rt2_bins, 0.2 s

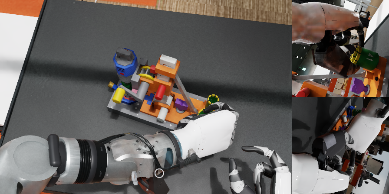R 275 -166 160, 64 77 3, 74 -62 25, 22, tips 10 86 182, 0 123 182, -11 82 116, -28 85 117, -46 87 119. L 364 -118 78, 71 -1 -70, 2 100 1, 39, tips 6 -73 186, -4 -131 182, -16 -84 118, -33 -83 117, -51 -87 118. Camera 93 -33 765, 40 6 -91, 14 -99 0

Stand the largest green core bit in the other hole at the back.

0 128 128 128 128 128 128 175 128 128 128 128 128 128 128 128 128 128 128 128 128 128 128 129 128 129 128 127 129 159 128 128 128 128 128 128 128 128 128 128 128 128 128 128 128
